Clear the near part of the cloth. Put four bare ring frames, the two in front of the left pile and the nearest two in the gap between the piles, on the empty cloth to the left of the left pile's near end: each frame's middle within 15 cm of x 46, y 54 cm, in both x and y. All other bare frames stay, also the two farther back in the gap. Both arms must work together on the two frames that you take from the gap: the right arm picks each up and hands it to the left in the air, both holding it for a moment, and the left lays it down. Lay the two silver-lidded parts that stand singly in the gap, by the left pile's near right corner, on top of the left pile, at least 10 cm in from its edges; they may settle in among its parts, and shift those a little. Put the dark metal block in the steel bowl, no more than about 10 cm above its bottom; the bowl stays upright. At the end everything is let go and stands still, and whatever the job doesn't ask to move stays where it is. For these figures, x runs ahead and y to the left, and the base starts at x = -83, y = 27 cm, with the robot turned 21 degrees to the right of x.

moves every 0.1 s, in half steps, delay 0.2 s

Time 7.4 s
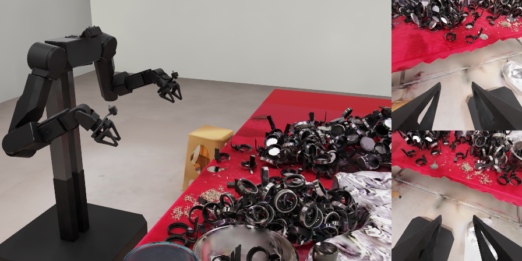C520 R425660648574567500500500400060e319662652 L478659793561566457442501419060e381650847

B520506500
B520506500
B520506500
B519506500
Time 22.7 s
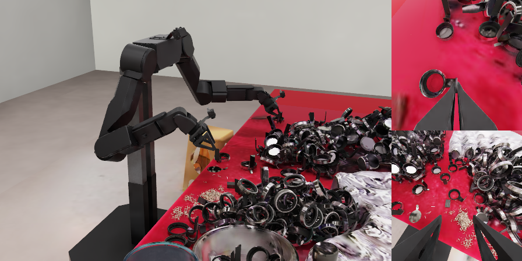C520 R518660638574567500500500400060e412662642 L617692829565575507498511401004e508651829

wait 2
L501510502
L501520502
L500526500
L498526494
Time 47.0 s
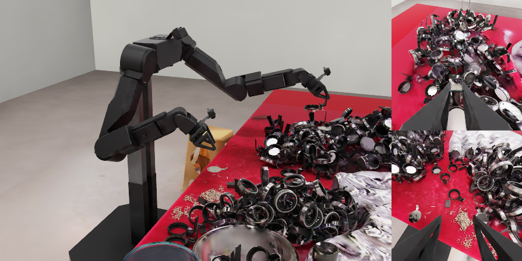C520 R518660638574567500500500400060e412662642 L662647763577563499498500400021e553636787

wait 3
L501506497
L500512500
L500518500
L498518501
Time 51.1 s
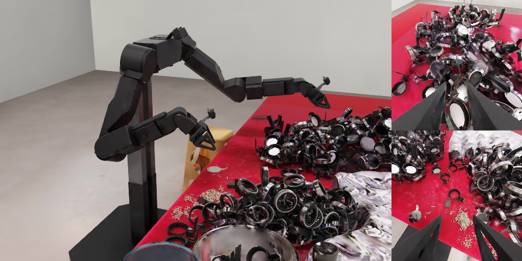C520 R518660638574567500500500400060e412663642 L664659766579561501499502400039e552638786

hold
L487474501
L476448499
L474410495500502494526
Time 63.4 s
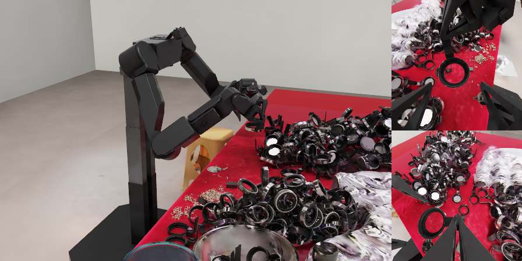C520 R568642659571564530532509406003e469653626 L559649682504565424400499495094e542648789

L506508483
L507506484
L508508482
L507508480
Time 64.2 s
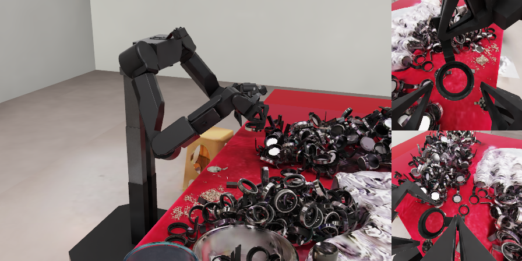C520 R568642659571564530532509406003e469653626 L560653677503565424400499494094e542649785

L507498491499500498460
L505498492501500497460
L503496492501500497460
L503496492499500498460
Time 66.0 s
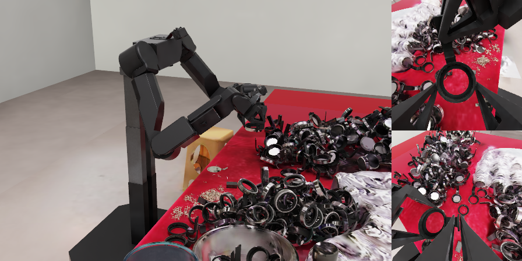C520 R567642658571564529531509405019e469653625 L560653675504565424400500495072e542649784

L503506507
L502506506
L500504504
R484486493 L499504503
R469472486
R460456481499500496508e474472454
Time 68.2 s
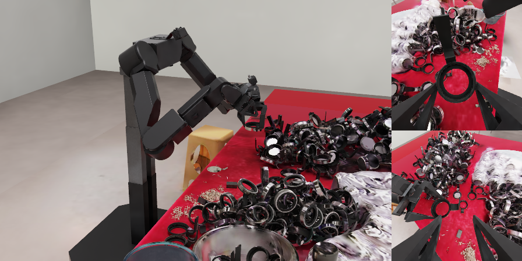C520 R557631654570565530532509406060e463644614 L560652675504564423400500495072e542650783

L591502557493454505490e464530524
L613508587492442507490e453536529
L629512622492430507490e443540535
L635522662493418509490e434542540
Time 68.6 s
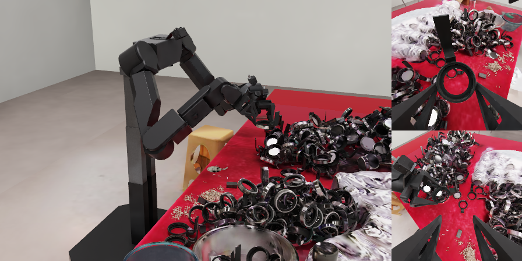C520 R556631654570565530532509406060e463644614 L575652683522562425405497469072e537653786

L625532701493412509490e425542544
L608542741497408508490e419540546
L582548773499404509490e413536546
L545550795501402508490e412530545
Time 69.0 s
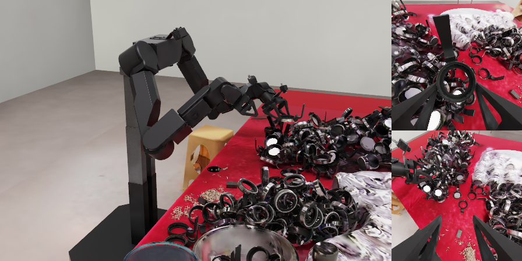C520 R556631654570565530532509406060e463644614 L602657717559561447440490421072e524661793

L508546804505404507490e411524543
L469542802508406505490e413520540
L438530783510412503490e419514535
L415518752511422502490e424510531
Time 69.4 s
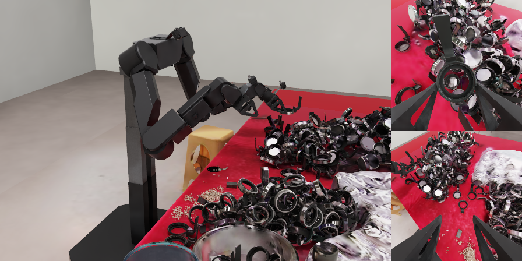C520 R556631654570565530532509406060e463644614 L610667777575566499507490401072e507667801

L406506718513432501490e435506527
L412498673513446499490e447502523
L426494625510460498490e460500518
L453492574506476500490e475500512
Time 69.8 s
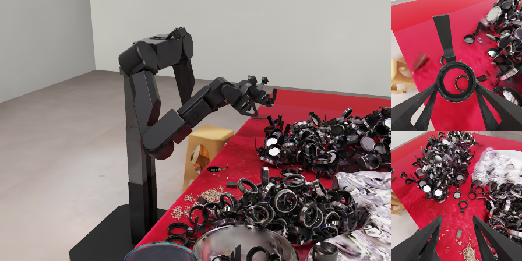C520 R556631654570565530532509406060e463644614 L594672825563566542558497418072e494669806

L482490531504492499490e491500505
L497488510
L498490505
L500492504
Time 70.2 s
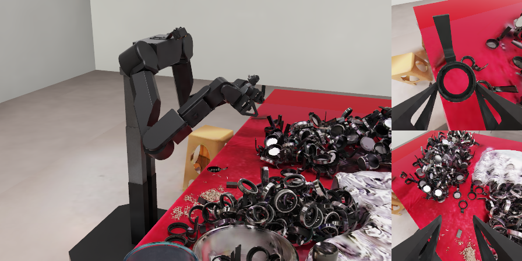C520 R556631654570565530532509406060e463644614 L586673838555565552569499428072e489669808

L500492504
L500494504
L500494504
L500496504
L500498504
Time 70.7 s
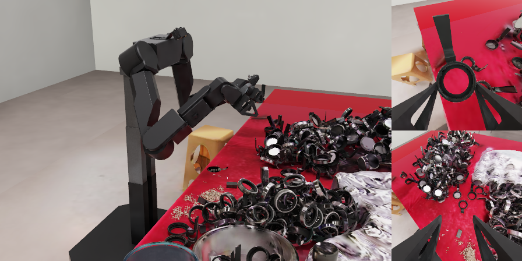C520 R556631654570565530532509406060e463644614 L586672838556564553569499428072e489669808

hold
hold
hold
hold
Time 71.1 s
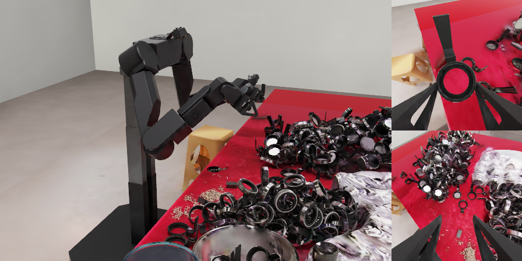C520 R556631654570565530532509406060e463644614 L586671839556564553569499428072e489669808

L500522500
L500546500
L496570495
L493582492494500507490
L492586490494500507490
L493582492494498507490
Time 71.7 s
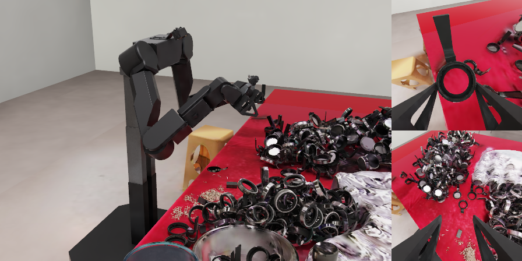C520 R556631654570565530532509406060e463644614 L587675841558560555569500428072e488670807

L493580492493498505490
L494580490493500505490
L494582490494500507490
L493582492496498506490
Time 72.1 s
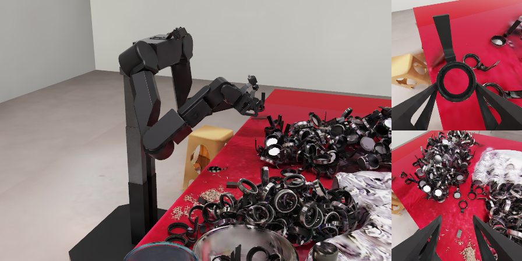C520 R556631654570565530532509406060e463644614 L587687841558560555569500428072e486671804

L492582490493498505490
L495582487491500505490
L496562489493500505490
L496546489495498504490
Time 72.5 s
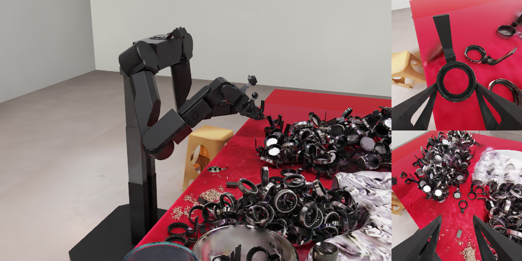C520 R556631654570565530532509406060e463644614 L587698841557561555569501428072e485672802

L499530487
L501524485494500502490
L502516484494500500523
L505512485494500500523
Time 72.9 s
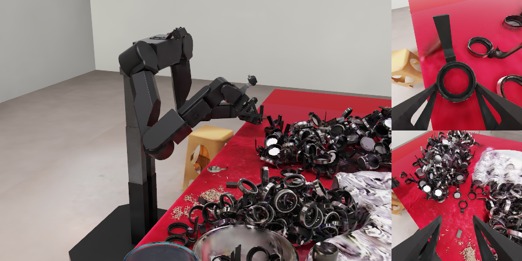C520 R556631654570565530532509406060e463644614 L586704842556561556569502428072e484672801

L503514486494500500521
L503512486494500500505
L503512486
L502510489
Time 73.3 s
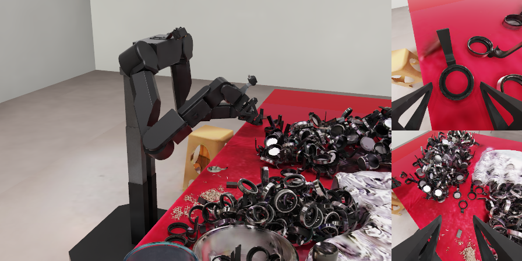C520 R556631654570565530532509406060e463644614 L586705842556562555569502428093e484672801

L501510491
L489488487
L481468479
L476440471
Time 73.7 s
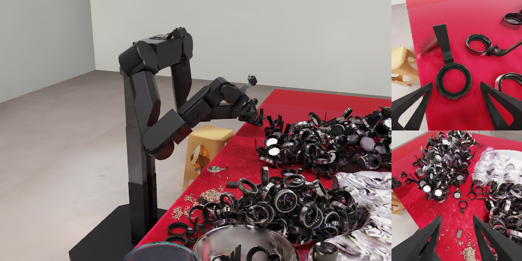C520 R556631654570565530532509406060e463644614 L586706840556564553569500428093e484672800

L468430472505502496500
L463422465505502496507
L461414459505502496507
L478440472504502494500
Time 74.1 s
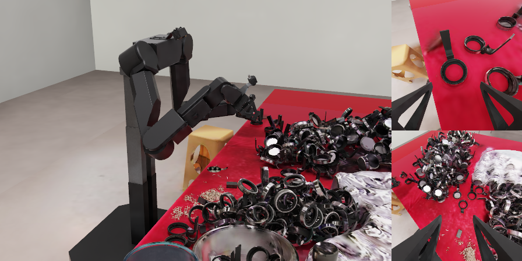C520 R556631654570565530532509406060e463644614 L580697835554565553570500429095e480673798

L494470490504502494500
L496494500
L494498502
L496500501
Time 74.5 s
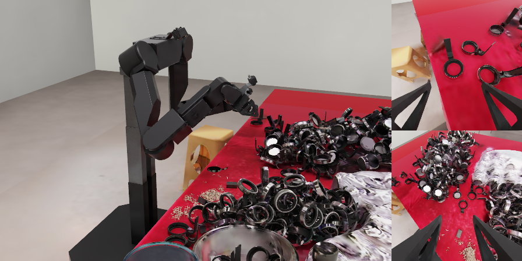C520 R556631654570565530532509406060e463644614 L577688830556563553570499428099e476673797

L496498501
hold
hold
hold
hold
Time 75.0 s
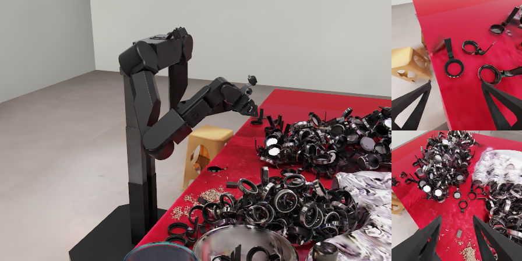C520 R556631654570565530532509406060e463644614 L576688830556563554569500428099e476673797

hold
R506512498499502498500e498508505
R520546490500508496500e489528521
R534600483500518496500e475556546
R533664485503520503500e459580572
R518702495503518507500e448588587
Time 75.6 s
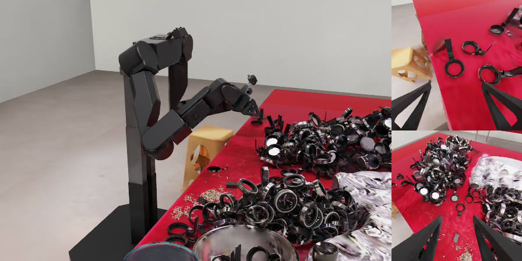C520 R560632652576560525529504404060e461647616 L576688830556563554569500428099e476673797

R496714501500518511500e440580590
R475708514497512514500e439566586
R464678524499506515500e446550572
R470618518502504512500e464532550
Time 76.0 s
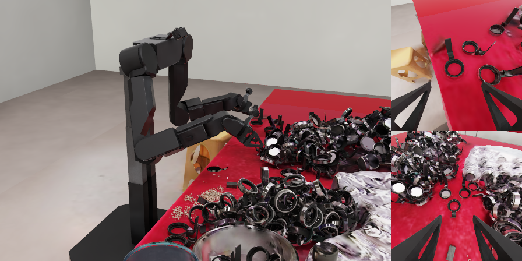C520 R563666651579560514518499402060e452660629 L576688830556563554569500428099e476673797

R485556506501502508500e484516525
R496520500
R502506499
R501506502
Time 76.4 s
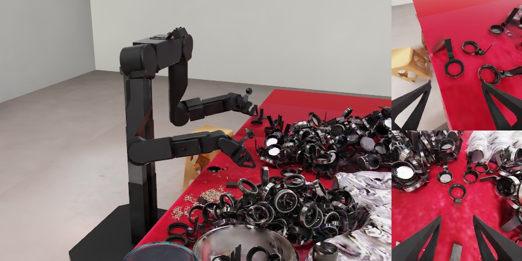C520 R558686654575565513517500401060e445666638 L576688830556563554569500428099e476673797

R501506502
R501508502
R500508500
R497506499
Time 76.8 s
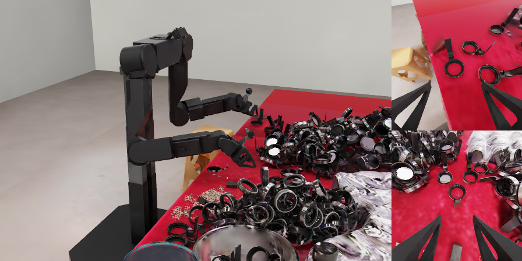C520 R559686654575564513517500401060e445666638 L576688830556563554569500428099e476673797

hold
hold
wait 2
R518518502499500498483
R536534505499500498483
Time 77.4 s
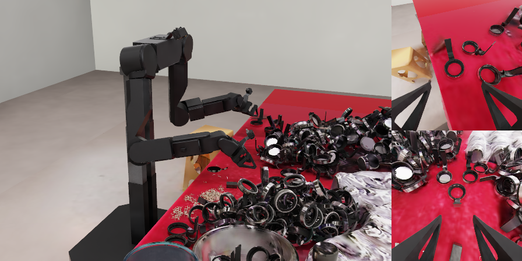C520 R559686654575565513516500401060e446666638 L576688830556563554569500428099e476673797

R542552509501500504489
R547548512
R535538508
R523530504
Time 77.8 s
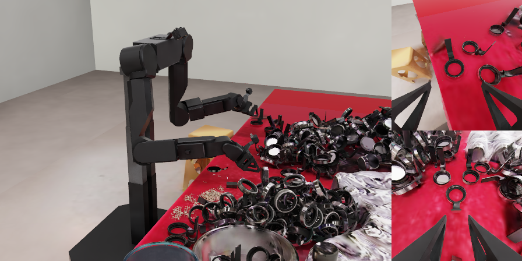C520 R565692654576564512516500401041e450667640 L576688830556563554569500428099e476673797

R512518504
R508512503
R506504504500498500460
R506500504500498500460
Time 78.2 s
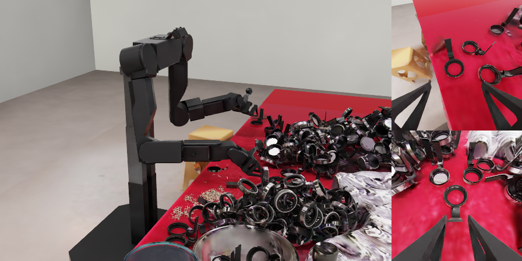C520 R569697655575565512515500401040e455667641 L576688830556563554569500428099e476673797

R506498504500498500476
R506498504500498500480
R506498504500498500480
R504498505499498498481
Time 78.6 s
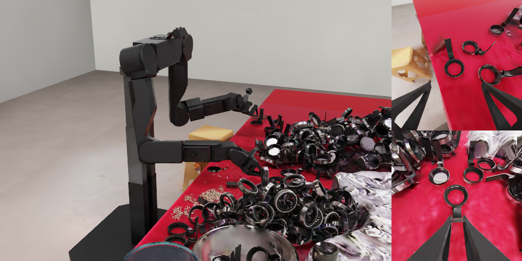C520 R569698655575565512516500401021e455667641 L576688830556563554569500428099e476673797

R498470507
R494444511500496500490
R480418536500482496490
R465404554502470493490
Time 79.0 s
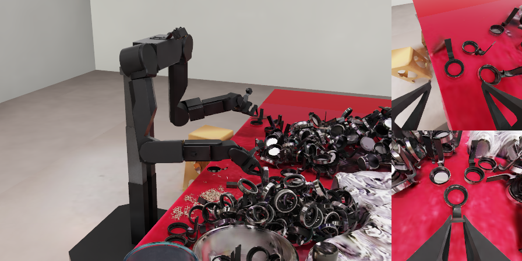C520 R568696656573567513517500401021e455666641 L576688830556563554569500428099e476673797

R453404557500466494490
R450410558498466494490
R449410567498464494490
R448410570498464494490
